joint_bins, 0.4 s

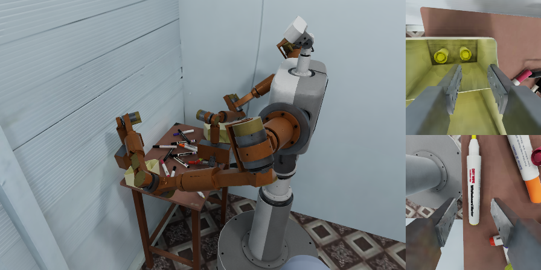R joints 145 -104 -135 -82 41 114 -15, 264 3 52, -1 0 -100, 100 3 -1, 32. L joints 28 89 -49 -55 -54 88 -49, 610 155 87, 1 -20 -98, 1 -98 20, 24. Camera -75 994 971, 31 -77 -56, -93 -37 0

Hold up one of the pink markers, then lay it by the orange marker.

133 128 131 124 133 135 132 98 131 122 118 119 120 127 131 68
